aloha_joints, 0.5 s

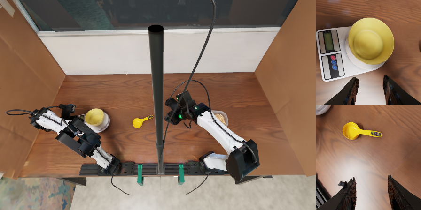R joints 29 69 57 -45 -19 -6, 240 -51 188, 28 53 -80, 65 -72 -25, 38. L joints 61 92 76 -72 37 61, 228 458 171, 53 -26 -81, -8 -96 26, 35. Camera -193 4 959, 56 1 -83, 0 -100 -1
[1.061, 1.609, 1.318, -1.249, 0.640, 1.060, 0.38, 0.514, 1.206, 0.994, -0.785, -0.340, -0.101, 0.42]

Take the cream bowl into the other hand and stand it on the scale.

[1.061, 1.600, 1.323, -1.252, 0.644, 1.061, 0.39, 0.514, 1.206, 0.994, -0.785, -0.340, -0.101, 0.41]
